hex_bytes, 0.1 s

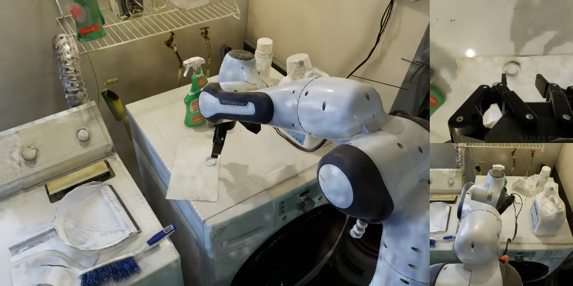R 2 767 786, -18 98 2, -9 0 -100, 51. Camera 925, 0 69 73, 100 0 0

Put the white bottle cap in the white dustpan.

7FA7FE8027F97FA7FC693
